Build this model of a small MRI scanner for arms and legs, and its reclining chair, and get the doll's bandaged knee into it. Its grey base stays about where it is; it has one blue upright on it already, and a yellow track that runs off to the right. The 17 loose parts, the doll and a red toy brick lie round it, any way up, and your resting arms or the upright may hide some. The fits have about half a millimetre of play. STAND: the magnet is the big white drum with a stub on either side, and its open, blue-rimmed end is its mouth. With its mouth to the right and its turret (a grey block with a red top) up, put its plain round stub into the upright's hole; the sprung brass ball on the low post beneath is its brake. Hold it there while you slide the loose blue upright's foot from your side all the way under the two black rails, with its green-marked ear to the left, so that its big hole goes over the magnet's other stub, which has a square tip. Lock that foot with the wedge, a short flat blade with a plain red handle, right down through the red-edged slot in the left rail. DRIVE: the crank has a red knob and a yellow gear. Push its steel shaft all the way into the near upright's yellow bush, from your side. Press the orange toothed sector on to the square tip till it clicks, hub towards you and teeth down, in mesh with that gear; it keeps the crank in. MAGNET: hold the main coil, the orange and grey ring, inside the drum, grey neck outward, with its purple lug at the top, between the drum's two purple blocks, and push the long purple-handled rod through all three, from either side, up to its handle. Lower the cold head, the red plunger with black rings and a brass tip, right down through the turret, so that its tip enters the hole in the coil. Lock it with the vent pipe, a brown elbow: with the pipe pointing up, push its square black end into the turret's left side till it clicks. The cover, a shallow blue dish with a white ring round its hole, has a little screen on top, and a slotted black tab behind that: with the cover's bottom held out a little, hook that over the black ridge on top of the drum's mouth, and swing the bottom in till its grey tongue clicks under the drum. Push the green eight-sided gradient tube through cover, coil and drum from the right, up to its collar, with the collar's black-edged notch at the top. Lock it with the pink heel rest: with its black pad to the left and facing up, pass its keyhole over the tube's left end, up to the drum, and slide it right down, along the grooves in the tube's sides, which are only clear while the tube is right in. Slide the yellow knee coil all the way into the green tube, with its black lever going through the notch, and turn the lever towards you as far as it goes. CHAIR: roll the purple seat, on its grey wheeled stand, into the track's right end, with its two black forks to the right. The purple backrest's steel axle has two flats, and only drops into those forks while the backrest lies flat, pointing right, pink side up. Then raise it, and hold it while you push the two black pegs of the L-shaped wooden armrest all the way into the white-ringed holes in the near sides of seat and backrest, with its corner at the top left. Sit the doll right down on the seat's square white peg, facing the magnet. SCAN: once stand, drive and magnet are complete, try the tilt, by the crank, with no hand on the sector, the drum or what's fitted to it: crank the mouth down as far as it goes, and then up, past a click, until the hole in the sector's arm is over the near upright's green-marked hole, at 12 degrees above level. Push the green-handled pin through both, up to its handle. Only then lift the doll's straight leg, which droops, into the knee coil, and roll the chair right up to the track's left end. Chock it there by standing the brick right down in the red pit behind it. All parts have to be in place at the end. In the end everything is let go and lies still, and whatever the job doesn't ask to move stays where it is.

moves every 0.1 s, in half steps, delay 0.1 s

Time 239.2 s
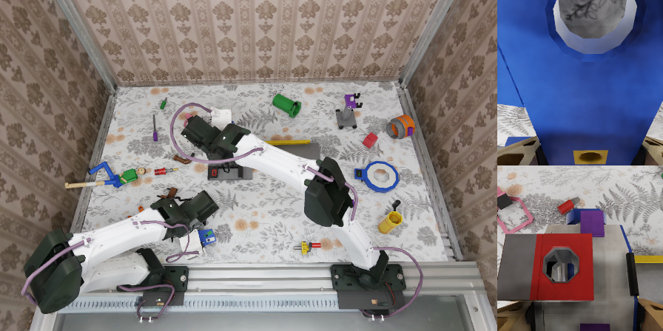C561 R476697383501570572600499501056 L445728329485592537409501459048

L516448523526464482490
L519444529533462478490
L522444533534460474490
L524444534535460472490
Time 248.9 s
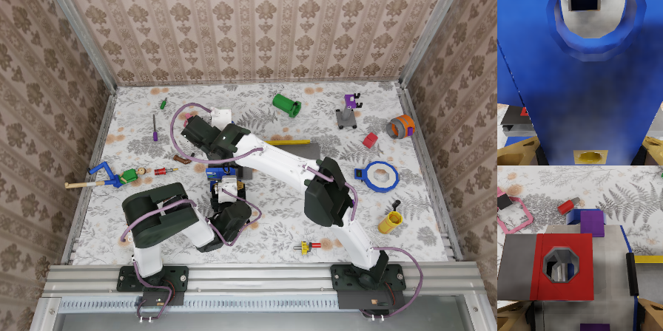C561 R476697383501570572600499501056 L477726361499527596600499501048

hold
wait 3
L501500503
L502500505
L503498508
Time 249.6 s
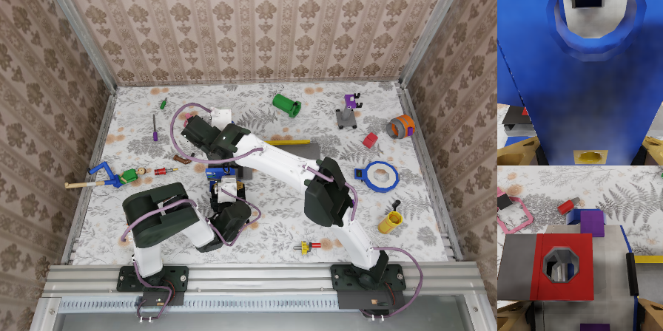C561 R476697383501570572600499501056 L477726361499527596600500501048

L504498511
L506496512
L508496511
L511494510
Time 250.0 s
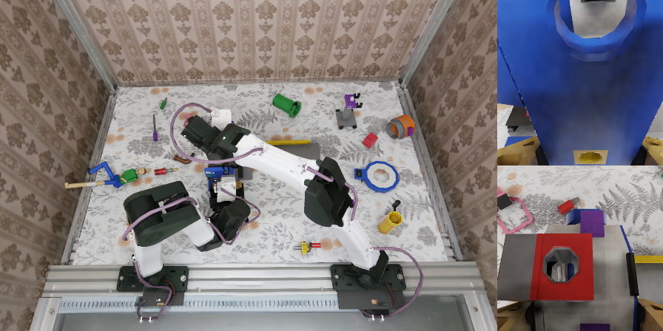C561 R476697383501570572600499501056 L476727362498528596600501502048

L513492506
L513492506
L513492506
L513492506
L511492505
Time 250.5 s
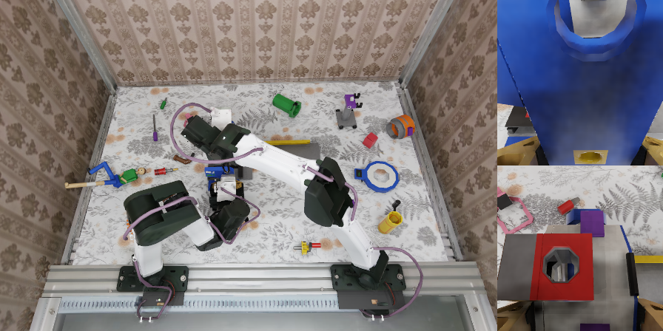C561 R476697383501570572600499501056 L476727362498528596600501502048

L509492504
L505494503
L504496502
hold
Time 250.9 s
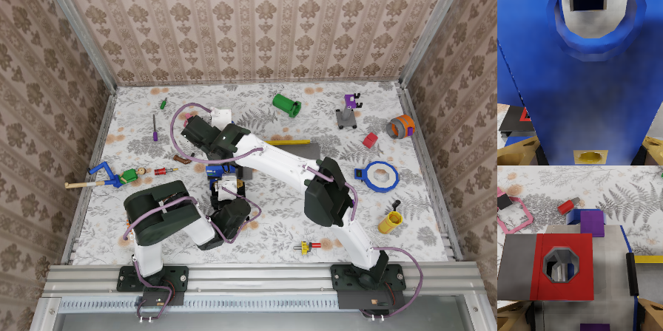C561 R476697383501570572600499501056 L477726363499528596600500501048

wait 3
L499500502
L501500503
L500498504
L501498507
L500500509
L500500509
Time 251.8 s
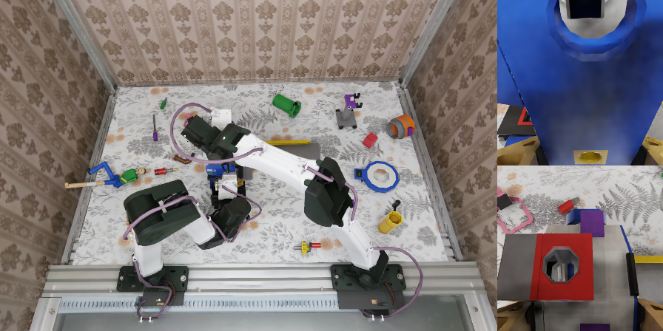C561 R476697383501570572600499501056 L477726364499527596600500501048

L501500507
L500500504
hold
hold
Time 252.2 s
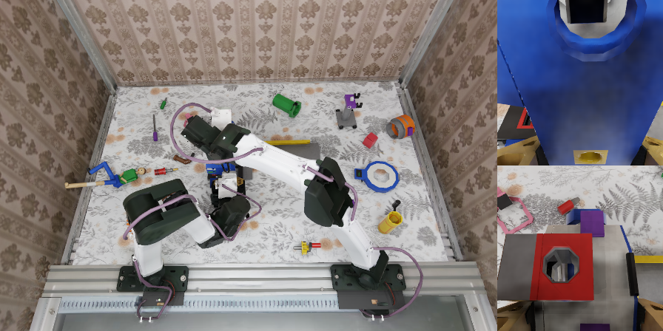C561 R476697383501570572600499501056 L477726364499528596600500501048

hold
L501500507
L502500514
L500500513
L502500514
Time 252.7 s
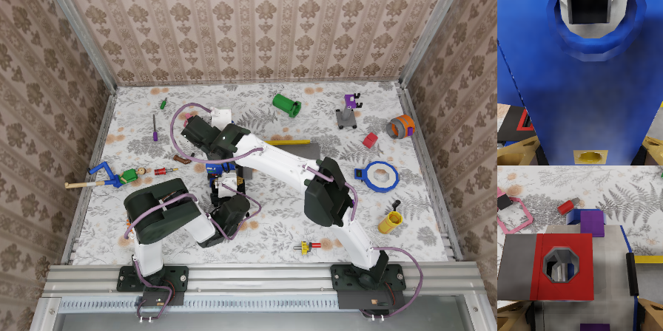C561 R476697384501570572600498500056 L477726365498528596600500502048

L503498517
L504498520
R500500496 L507498519
R500500496 L505498513
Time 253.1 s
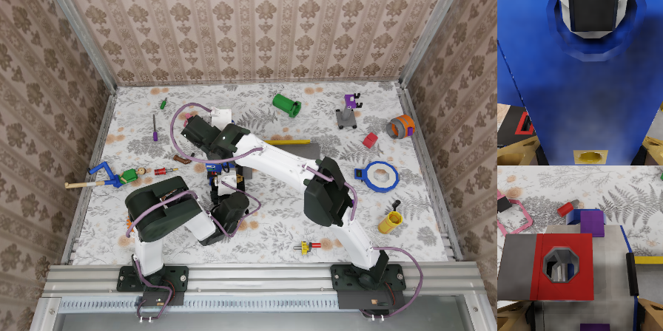C561 R476698384501569572600499500056 L476726367498528596600500502048

R500500496 L504498506
R500500496 L505498503
R500500496 L504498500
R500500496 L504498500
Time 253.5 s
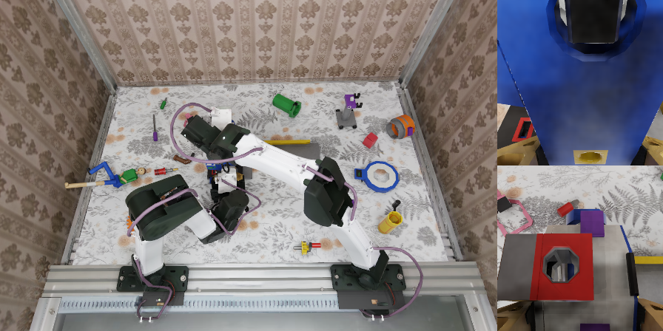C561 R476698384501569572600499500056 L476726368498528596600499502048

R500500496 L504498500
R500500496 L504498502
R500500496 L504498502
R500500496 L504498500
R500500496 L504498500
R500500496 L504498500
R500500496 L504498500
R500500496 L504498500
R500500496500498500521
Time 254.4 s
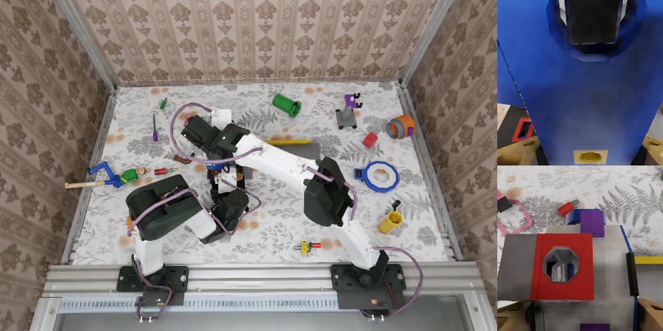C561 R476698384501569572600499500056 L476726368498528596600499502048

R500500496500498500521
R500500496500498500519
R503502495
R511510485494498495500
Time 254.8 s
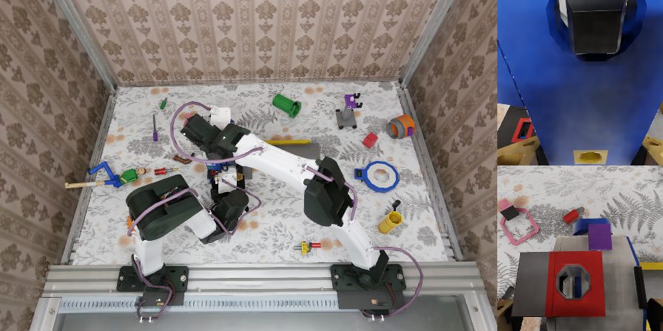C561 R475696386499567574600502500076 L476726368498528596600500502048

R512514484491498491500
R510502469491498491500
R508496455491496491500
R504480444493496492500
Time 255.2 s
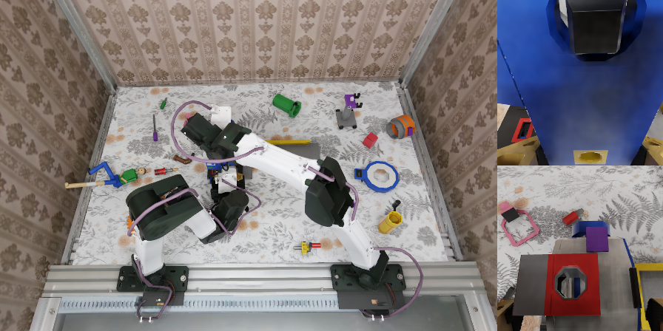C561 R476695385499567574600501500076 L476726368498528596600500502048

R501466436495498496500
R501474447
R500486467
R505498485
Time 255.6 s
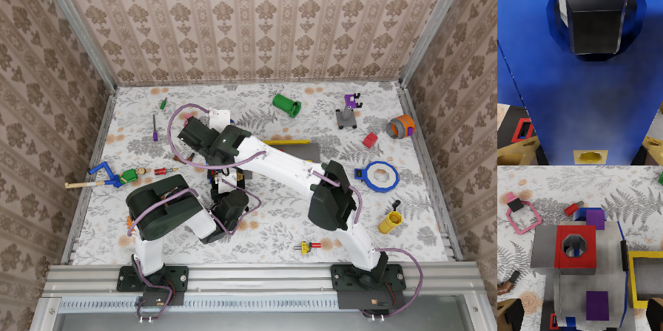C561 R475691379499568573600500502076 L476726368498528596600500502048

R505504489
R504504491
R504504491
R502502492
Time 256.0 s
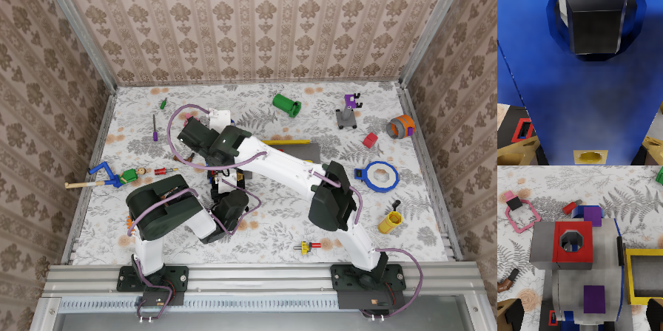C561 R476691378500569573600500501076 L476726368498528596600500502048

R498502495
R497504496
R495506496
R497510496
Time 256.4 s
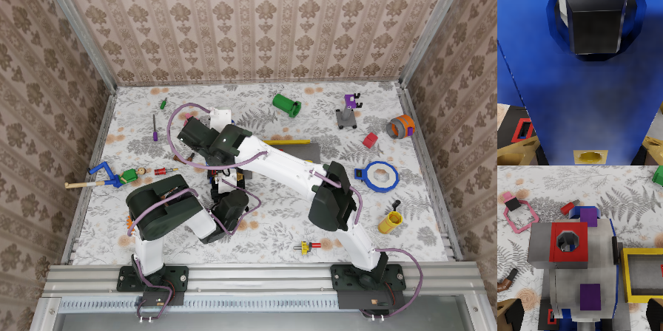C561 R476690377500569573600500500076 L476726368498528596600500502048

R496510498
R497510501
R499508502
R499508502
R499508502 L499498506
R499508502 L499498511
R499508502 L502498514501502498490
R499508502 L500498518
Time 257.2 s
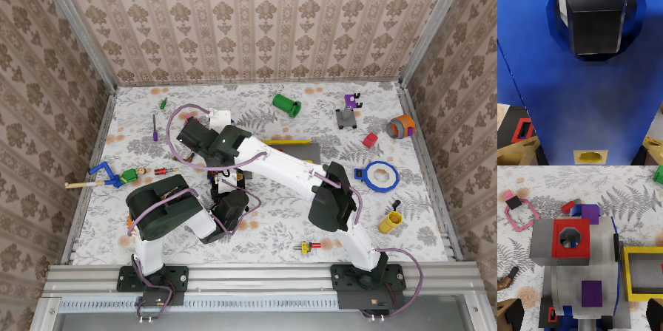C561 R476690377500569573600499501076 L476726369498528596600500502048

R499508502 L501496521
R499508502 L500496518
R499508502 L500498513
R499508502 L502498510
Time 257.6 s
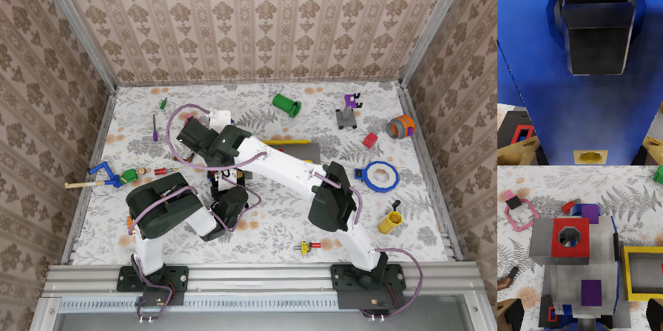C561 R476690377500569573600499501076 L476726371498528596600500502048

R499508502 L502498510
R499508502 L500498509
R499508502 L500498509
R500506500 L501498507
L501498507
L501498507
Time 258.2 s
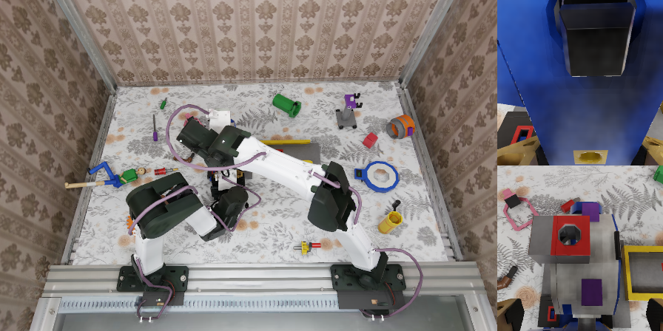C561 R476690377500569572600499501076 L476726371498528596600500502048

L501498507
L501498507
L501498507
L501498507
L501498507
L501498507
L501498507
L502498510
L502500510502504501490
L502500510
L504500511503504504490
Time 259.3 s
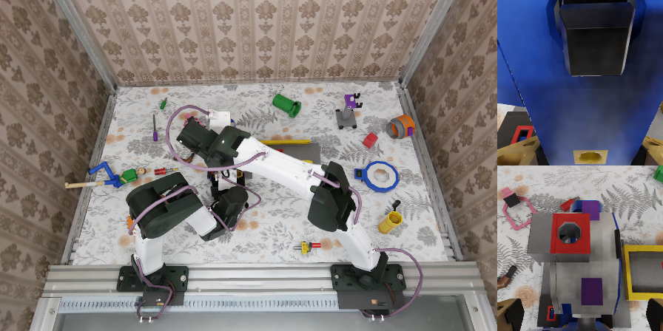C561 R476691377500569572600499501076 L476726371498528596600500502048

L504502511503506504490
L504502511502506505490
L502502510501506503490
L503502508
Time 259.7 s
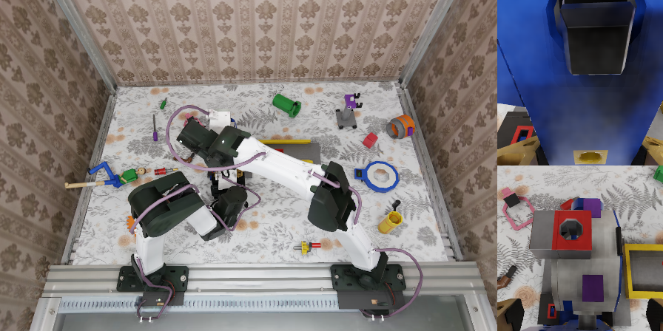C561 R476691377500569572600499501076 L477726372499527596600500501048

L501504507500504500490
L501502507
L501502507499504497490
L501504507497504496490
L504504506499504497490
L505504504500506500490
L506502505
L506502505501506503490
L506504505503506504490
L506504505503506504490
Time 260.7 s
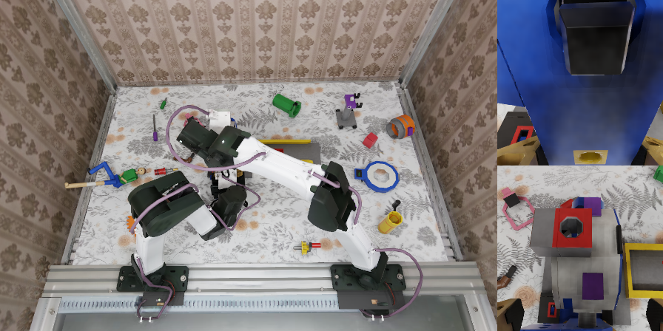C561 R476691377500569572600499501076 L477726372499527596600500501048

L504502506
L501504507501502503490
L499504506499502502490
L499504506498502499490
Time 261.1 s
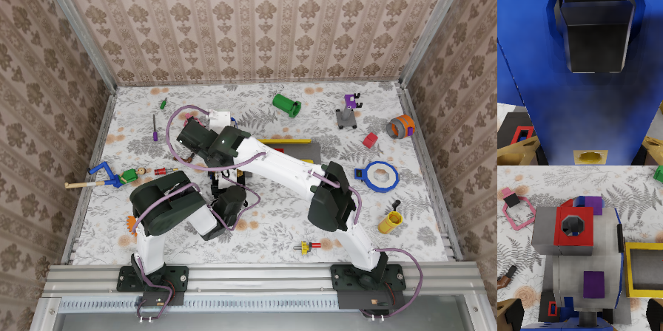C561 R476691377500569572600499501076 L477726372500526596600500500048

L499504506
L499504506
L502504505
L505504504
L505504504
L504504506
L504504506
L504504506
L505504504
L505504504
L504504506
L504504506
L505504504
L505504504
L504504506
L504504506
L505504504
R502504510 L501504507
R506510520500502500500 L498504508500502500490
R503516526 L499504506
R503522530498502499500 L499504506500504500490
R502528532 L497504505
R499534530 L497504505500506500490
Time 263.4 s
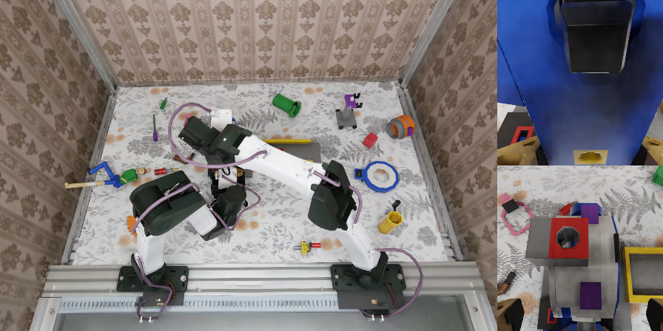C561 R477691379501568573600500499076 L477726372500526596600500500048

R493536523 L497504505500506500490
R491538520495500497500 L498504504
R491540518 L496504503
R491540520 L497504501
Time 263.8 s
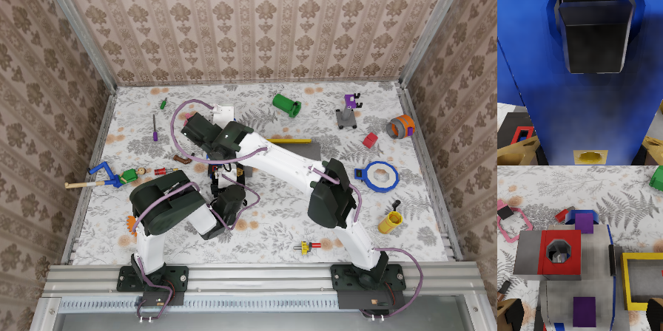C561 R478692382502568573600499498076 L477726373500526596600500500048

R490534522 L497504501
R490530522 L497504501
R488526516 L497504501
R488526512 L497504501
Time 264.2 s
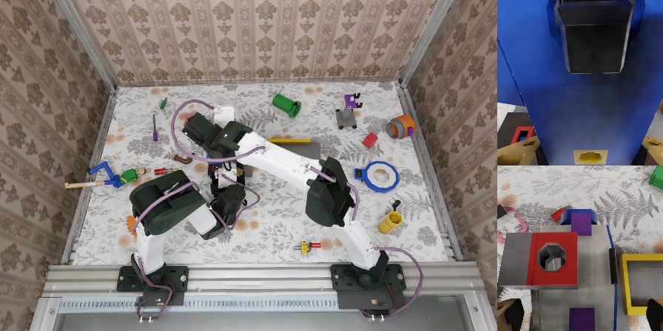C561 R478694384503568573600499497076 L477726373500526596600500500048

R487524509 L497504501
R488526507 L497504501
R488526507 L497504501
R488524507 L497504501
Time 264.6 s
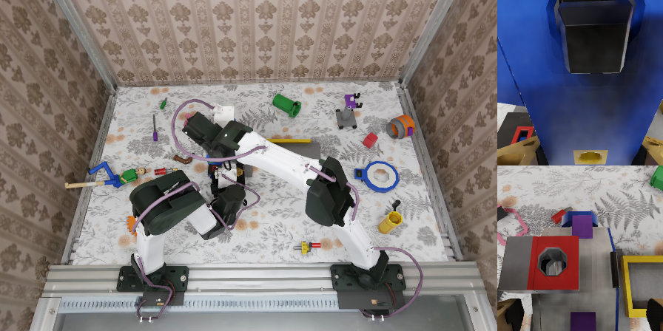C561 R478695385503568573600499497076 L477726373500526596600500500048

R490520506 L497504501
R493506506 L497504501
R495492502 L497504501
R496486503 L497504501
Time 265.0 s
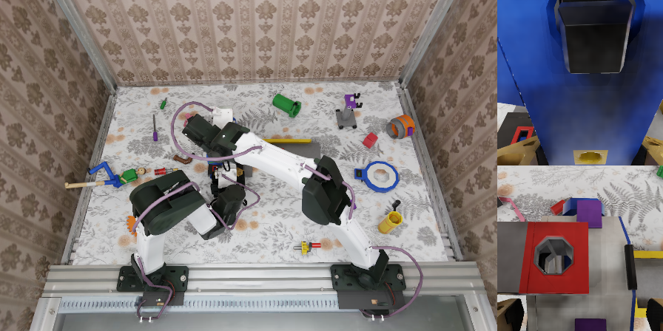C561 R477699385503570571600497498076 L477726373500526596600500500048

R497490501 L497504501
R500494500 L497504501
R501496498 L497504501
L497504501
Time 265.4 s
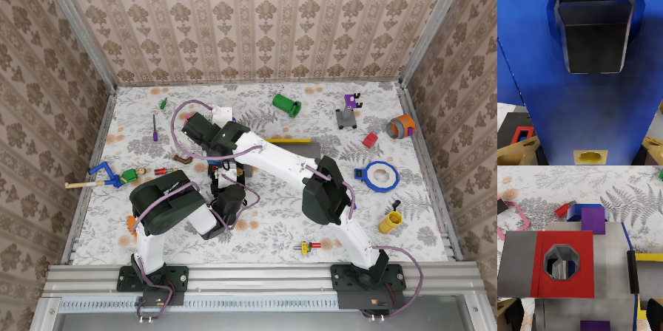C561 R477698386502570571600499498076 L477726373500526596600500500048

L497504501
R503498499500500500460 L497504501
R503498499501500498460 L497504501
R503498499501500498460 L497504501
R503498499500500500460 L497504501
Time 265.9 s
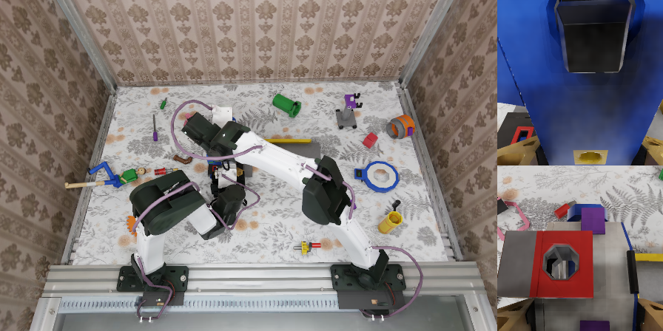C561 R477698386502570572600499498056 L477726373500526596600500500048

R503498499500500500460 L497504501
L497504501
L497504501
L497504501
L497504501
L497504501
L497504501
L497504501
L497504501
L497504501
L497504501
L497504501
L497504501
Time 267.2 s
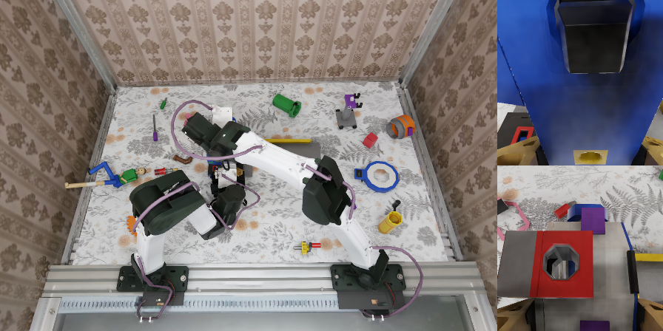C561 R477698386502570572600499499056 L477726373501526596600500499048

L497504501
L498504504
L499504506
L499504506
R501498498 L499504506
R501496498 L499504506
R501496498 L499504506
R501496498 L499504506
R501496498 L499504506
R501494498 L499504506
R501494498 L500504509
R501494498 L500504509
R501494498 L500504509
R500492500 L500504509
R498492499 L500504509
R498490499 L500504509
R498492499 L500504509
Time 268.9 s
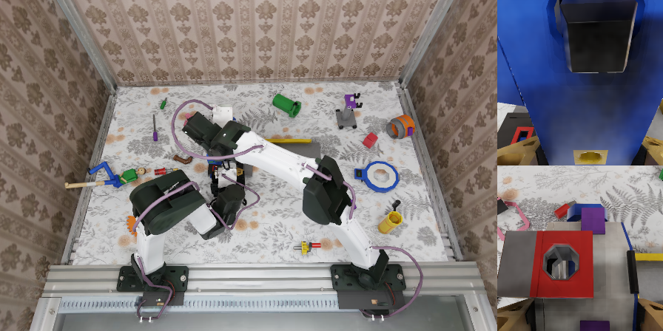C561 R477698386502570571600499498056 L477726373501526596600500499048

R501492503 L500504509
R501490503 L500504509
R501490503 L500504509
R499490502 L500504509
R501490503 L500504509
R501490503 L498504508
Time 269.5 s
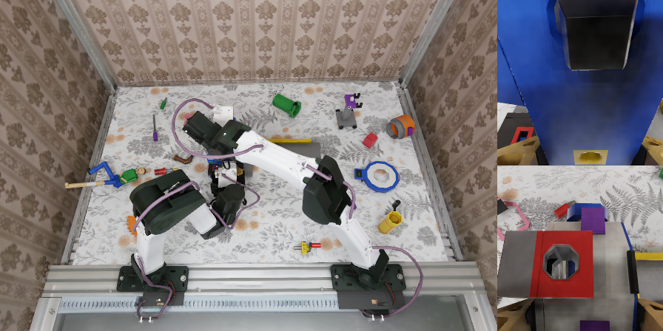C561 R477698386502571571600499498056 L477726373501526596600500499048

R501490503 L498504508
R501490503 L498504508
R501490503 L498504508
R501490503 L498504508
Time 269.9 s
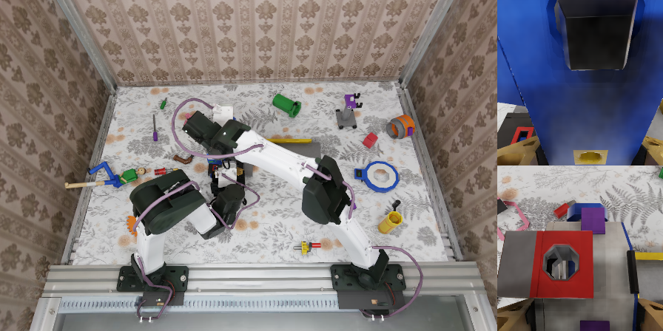C561 R477698386502571571600499498056 L477726373501526596600500499048

R502490501 L498504508
R502490501 L498504508
R500490500 L498504508
R500490500 L498504508
R500490500 L498504508
R500490500 L498504508
R502492501 L498504508
R501490503 L498504508
R500492500 L498504508
R499492497 L498504508
R496492494 L498504508
R496494494 L498504508
R497494492 L498504508
R497494492 L498504508
R498494490 L498504508
R498496490 L498504508
R499496488 L498504508
R499498488 L498504508
R499498488 L498504508
R500498487 L498504508
R500500487 L498504508
R500500487 L498504508
R502500487 L498504508
R502500490 L498504508
R502500496 L498504508
L498504508
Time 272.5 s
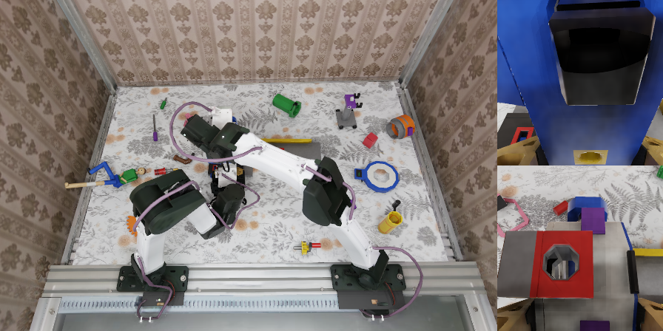C561 R477698384503570571600498498056 L477726374501526596600500499048

R503500508 L499504506
R503500508 L499504506
R503500508 L499504506
R501500507 L499504506
L499504506
L499504506
L499504506
L499504506
R498500504 L499504506
R499500506 L499504506
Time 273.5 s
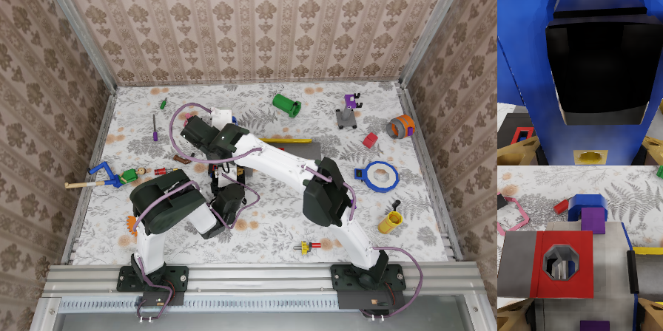C561 R477698384503570571600498498056 L477726374501526596600500499048

R498500508 L497504505
R498500508 L497504505
R498500510 L497504505
R498500513 L497504505
R498500510 L498504504
R498500510 L498504504
R497498507 L496504503
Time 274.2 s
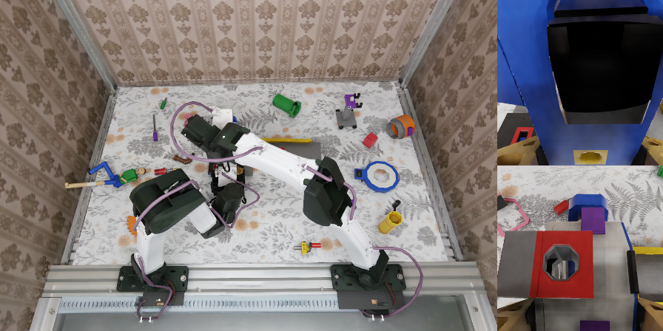C561 R477698384502570571600499498056 L477726374502526596600500498048

R497500507 L496504503
R497498507 L497504501
R497498507 L497504501
R497498507 L497504501
R497498507 L497504501
R497498505 L497504501
R497498505 L498504499
